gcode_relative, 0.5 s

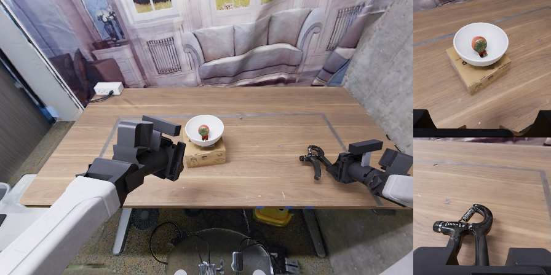R 407 -402 40, 85 21 -48, 23 -97 -3, 17. L 337 147 174, 70 -36 -62, -44 -90 2, 47. Camera 9 45 645, 69 1 -73, 0 -100 -2

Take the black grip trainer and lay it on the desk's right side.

T1 G91 G1 X11.2 Y-13.3 Z-22.4 A-0.2 B0.0 C0.3 S0.0
T2 G91 G1 X-0.3 Y-0.1 Z-0.3 A0.1 B0.0 C-0.3 S46.2
